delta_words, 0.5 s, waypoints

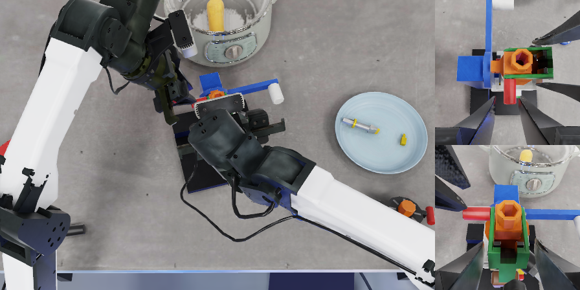R 10 655 341, -15 62 77, 97 -5 23, 47. L -49 626 374, 51 85 10, 25 -4 -97, 23. Camera 878, 0 91 41, 100 0 0

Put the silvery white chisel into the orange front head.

R right 54 up 23 near 25 tipnear 6 cw 7 tipleft 2 close 2 L left 8 up 16 away 6 tipaway 5 ccw 7 tipright 8 open 57
